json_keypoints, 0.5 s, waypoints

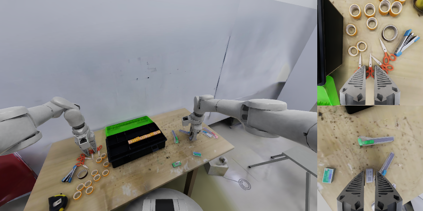R 519 -226 23, 15 0 -99, 99 1 15, 41. L 396 470 17, 6 3 -100, -55 84 -1, 31. Base. Camera -121 26 672, 87 0 -50, -1 -100 -1
{"right": {"points": [500.3, -225.1, 141.9, 488.7, -225.9, 18.7, 548.5, -225.2, 28.0]}, "left": {"points": [388.3, 466.3, 136.8, 382.1, 491.4, 16.9, 409.7, 449.1, 17.3]}, "base": [0.0, 0.0, 0.000]}

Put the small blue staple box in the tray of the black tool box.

{"right": {"points": [499.2, -224.5, 140.7, 490.6, -225.1, 18.1, 543.5, -224.4, 26.1]}, "left": {"points": [388.3, 465.8, 135.5, 382.0, 491.3, 15.6, 409.9, 448.2, 16.0]}, "base": [0.8, 0.4, -0.002]}
